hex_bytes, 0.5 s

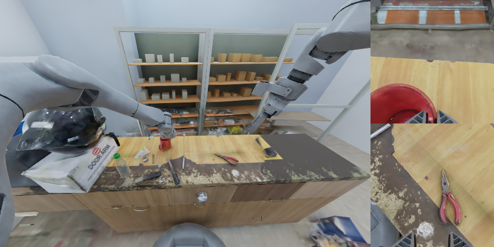R 325 302 425, -20 97 17, 64 0 77, 32. L -121 541 636, -7 81 59, 99 0 11, 7. Base. Camera 636, 0 54 84, 100 0 0

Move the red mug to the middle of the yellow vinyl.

800800800800800800B887FD80D81D7FB8167F8CE0800800800
